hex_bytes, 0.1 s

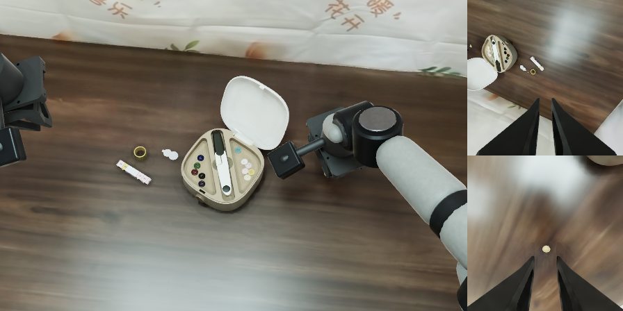R 158 1087 487, 0 100 -1, -38 1 92, 28. L -259 887 462, 29 96 -3, -95 28 -16, 15. Camera 1118, 0 91 42, 100 0 0

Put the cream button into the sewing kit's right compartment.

8008057FF800800800B05800800800800800800D54
